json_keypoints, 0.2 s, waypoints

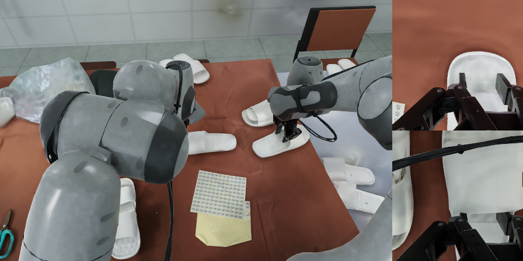R 623 -363 38, 0 0 -100, -95 -32 0, 42. L 632 15 38, -1 0 -100, 100 -7 -1, 42. Camera -40 21 860, 66 -5 -75, -8 -100 0
{"right": {"points": [623.3, -363.6, 158.2, 652.4, -353.6, 38.1, 593.7, -373.2, 38.2]}, "left": {"points": [632.7, 14.7, 157.7, 662.8, 12.7, 37.5, 601.4, 16.8, 37.8]}}

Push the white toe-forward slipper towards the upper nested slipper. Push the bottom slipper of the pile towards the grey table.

{"right": {"points": [633.4, -393.9, 158.3, 662.0, -382.4, 38.3, 604.2, -405.1, 38.4]}, "left": {"points": [632.9, 17.3, 169.0, 663.4, 16.2, 48.8, 601.3, 20.1, 49.1]}}
